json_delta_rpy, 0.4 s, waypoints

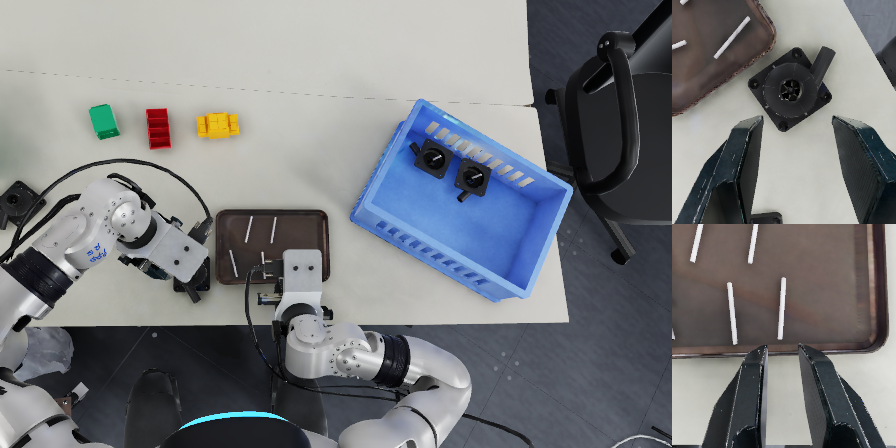R 221 -84 41, 55 3 -83, -2 -100 -5, 16. L 255 77 68, -26 -34 -91, -81 58 1, 39. Camera 141 3 860, 20 -19 -96, -6 -98 18

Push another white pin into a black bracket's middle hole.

{"right": {"position": {"x": 16.0, "y": -1.0, "z": -16.0}, "rotation": {"roll": 0.2, "pitch": 0.1, "yaw": -0.1}, "grip": 0.19}, "left": {"position": {"x": -5.6, "y": -9.7, "z": -20.0}, "rotation": {"roll": -0.5, "pitch": 0.2, "yaw": 0.2}, "grip": 0.50}}
